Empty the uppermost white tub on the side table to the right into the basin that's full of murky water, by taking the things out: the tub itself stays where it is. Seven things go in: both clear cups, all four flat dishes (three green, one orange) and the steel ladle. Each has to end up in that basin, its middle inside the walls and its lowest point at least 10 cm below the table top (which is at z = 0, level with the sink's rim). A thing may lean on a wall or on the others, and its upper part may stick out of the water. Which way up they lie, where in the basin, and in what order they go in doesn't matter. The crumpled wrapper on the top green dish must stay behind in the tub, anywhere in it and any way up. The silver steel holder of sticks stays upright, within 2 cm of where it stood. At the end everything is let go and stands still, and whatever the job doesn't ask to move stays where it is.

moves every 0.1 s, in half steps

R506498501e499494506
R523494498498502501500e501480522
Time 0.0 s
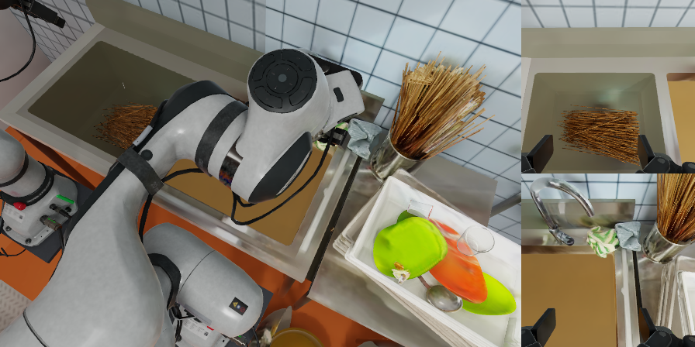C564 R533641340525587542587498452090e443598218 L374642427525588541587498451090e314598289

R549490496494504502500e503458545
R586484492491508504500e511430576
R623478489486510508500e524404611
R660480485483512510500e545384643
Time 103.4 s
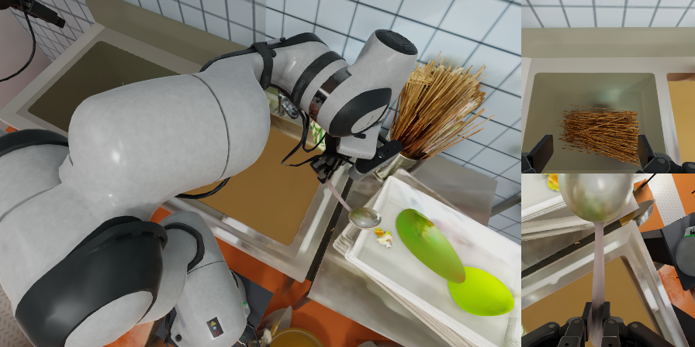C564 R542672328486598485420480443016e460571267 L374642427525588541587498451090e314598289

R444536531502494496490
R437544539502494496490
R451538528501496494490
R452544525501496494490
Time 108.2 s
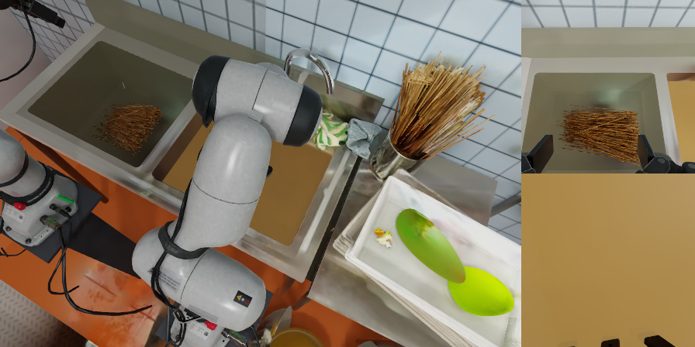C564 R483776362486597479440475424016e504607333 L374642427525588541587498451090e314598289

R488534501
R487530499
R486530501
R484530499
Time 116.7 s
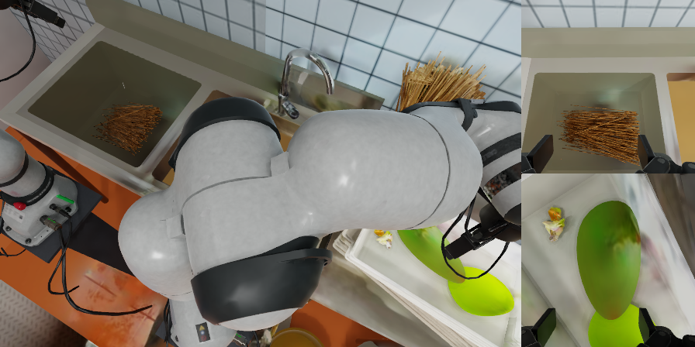C564 R611671286493599488589512544089e500573274 L374642427525588541587498451090e314598289

R537512493502486506500
R537512493502486506500
R531510495502488506500
R526510498504490505500
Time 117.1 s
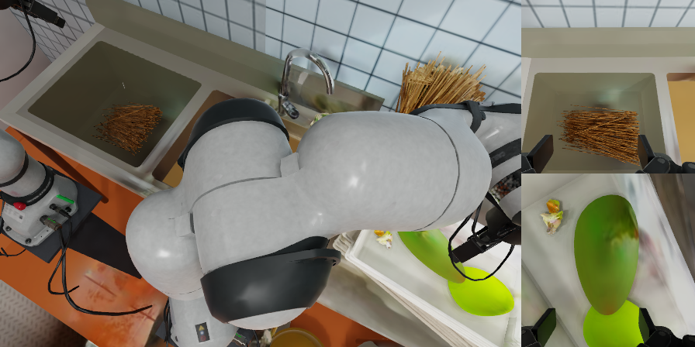C564 R613671284493599488588512547089e502574274 L374642427525588541587498451090e314598289

R523510501504492505500
R520510503504492505500
R518512504504492505500
R518512504504492505500
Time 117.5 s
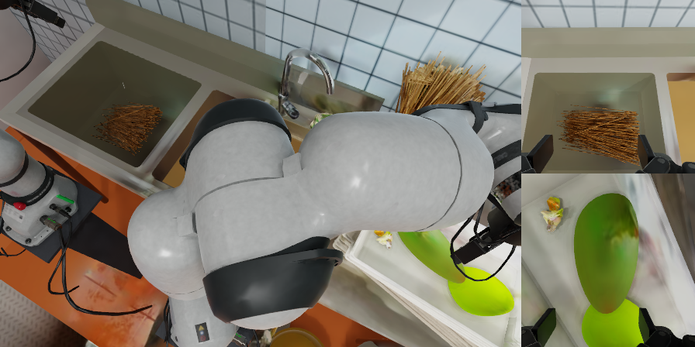C564 R614671284492599488587512549089e503574274 L374642427525588541587498451090e314598289

R518512504504494505500
R514510505
R508506507
R502500506
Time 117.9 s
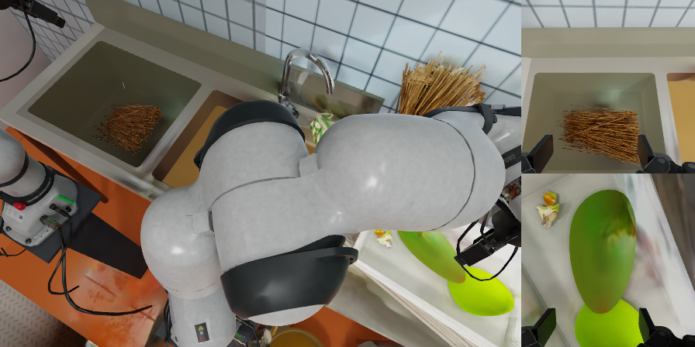C564 R616673284491599489585514551089e507575275 L374642427525588541587498451090e314598289

R496496505
R495494504
R494494502
R493496500
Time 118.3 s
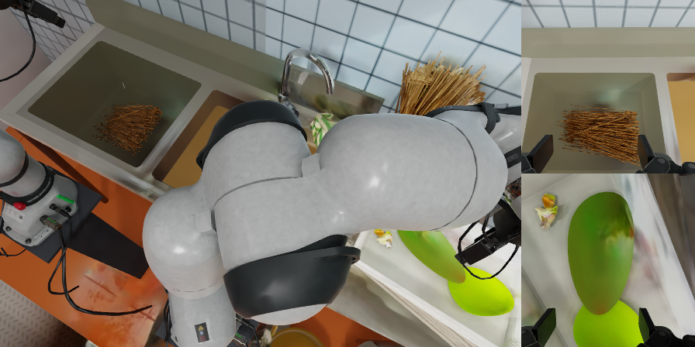C564 R616673285490599489585514550089e507576275 L374642427525588541587498451090e314598289

R494496499
R494496499
R494496499
R494496499
R494498499
R494498499
R494500499
R494502499
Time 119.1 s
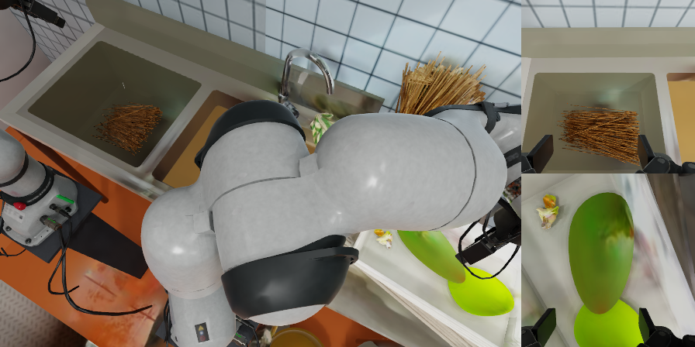C564 R616672285491599490585513550089e507575275 L374642427525588541587498451090e314598289

R494502499
R496502501
hold
hold
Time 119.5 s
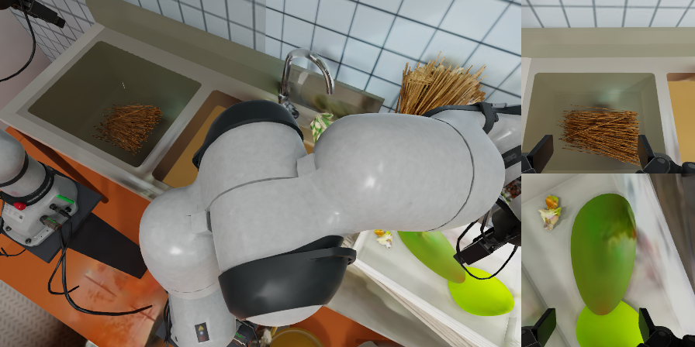C564 R615672285490599490585514550089e506575275 L374642427525588541587498451090e314598289

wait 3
R507524482499502498500
R511548465
R512552462499504498500
R511570460
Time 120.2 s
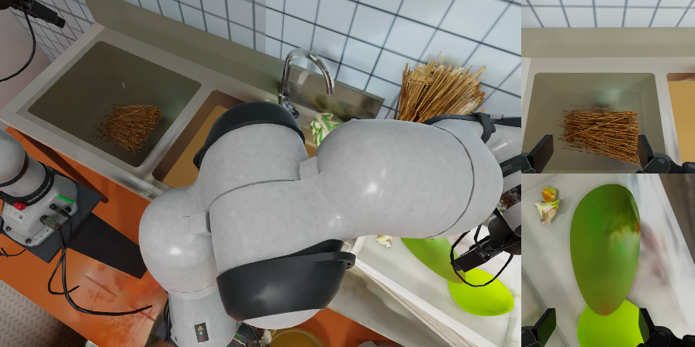C564 R615676281491599490586513549089e506575274 L374642427525588541587498451090e314598289

R511584467
R514576478
R514570485
R515562489
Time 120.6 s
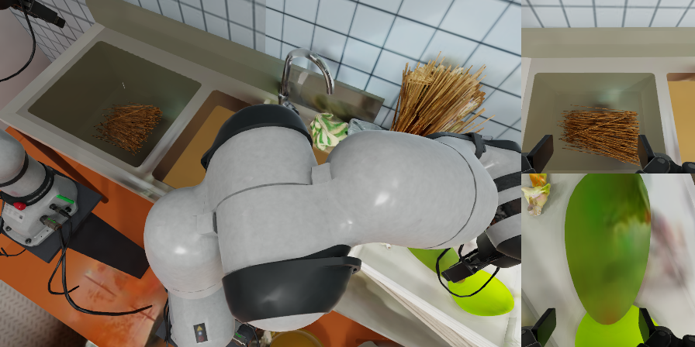C564 R614686278491599490587513548089e508576274 L374642427525588541587498451090e314598289

R514556492
R513556491
R513552491
R515550489
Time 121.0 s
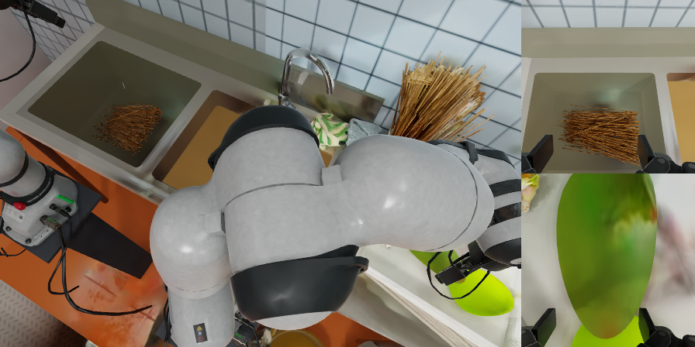C564 R614692278491599490587513548089e510577274 L374642427525588541587498451090e314598289

R515540489
R516532491
R517522493
R517518493
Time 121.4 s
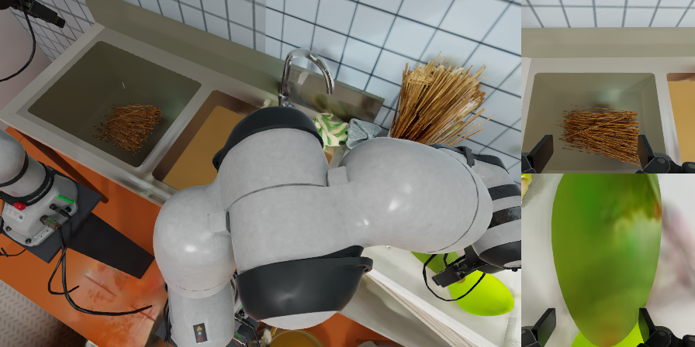C564 R613695277491599490587513548089e511577274 L374642427525588541587498451090e314598289

R516514495
R515514494
R515514494
R515514494
R514510495
